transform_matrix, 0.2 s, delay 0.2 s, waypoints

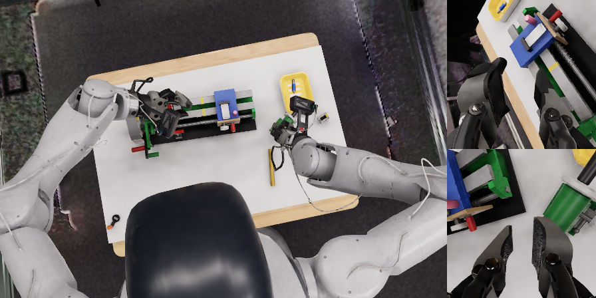R 368 -258 116, 60 19 -78, -32 -83 -45, 19. L 453 -7 213, -9 -84 -53, -63 46 -62, 24. Camera 155 -49 1361, 14 -3 -99, -20 -98 0
right matrix: 0.733 -0.317 0.602 0.368 -0.519 -0.833 0.192 -0.258 0.440 -0.453 -0.775 0.116; gripper: 0.019
left matrix: -0.767 -0.635 -0.088 0.453 -0.283 0.459 -0.842 -0.007 0.575 -0.621 -0.532 0.213; gripper: 0.024

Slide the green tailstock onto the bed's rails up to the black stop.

right matrix: 0.718 -0.543 0.435 0.366 -0.656 -0.738 0.161 -0.276 0.233 -0.401 -0.886 0.122; gripper: 0.018
left matrix: -0.767 -0.635 -0.088 0.452 -0.283 0.458 -0.843 -0.006 0.575 -0.622 -0.531 0.213; gripper: 0.025
